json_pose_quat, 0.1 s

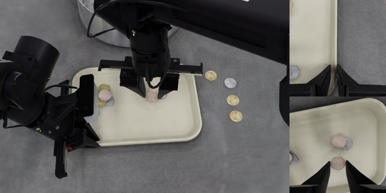R 348 -12 39, 0 -5 -100, -20 -98 5, 23. L 268 97 22, -1 -53 -85, -100 1 1, 9. Camera -33 31 620, 54 -4 -84, -8 -100 0
{"right": {"position": [0.348, -0.012, 0.039], "rotation": [0.024, 0.995, -0.101, 0.001], "gripper": 0.023}, "left": {"position": [0.268, 0.097, 0.022], "rotation": [0.197, 0.676, -0.683, 0.191], "gripper": 0.009}}

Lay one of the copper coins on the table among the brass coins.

{"right": {"position": [0.349, -0.012, 0.042], "rotation": [0.023, 0.995, -0.097, 0.005], "gripper": 0.016}, "left": {"gripper": 0.002}}
